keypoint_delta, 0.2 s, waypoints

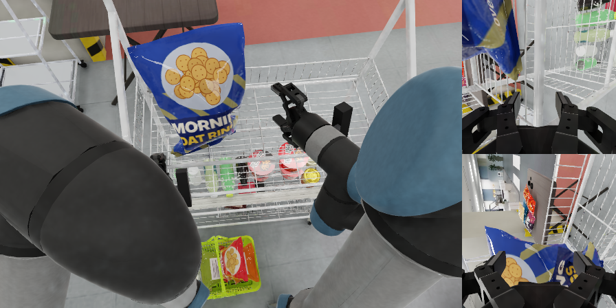R 110 581 404, -46 34 82, 15 94 -31, 85. L -185 765 315, -9 70 71, 9 71 -70, 45. Camera 1651, 0 91 42, 100 -1 0

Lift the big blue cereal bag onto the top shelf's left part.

R500500500499496501500505498 L499501500497473526504530471
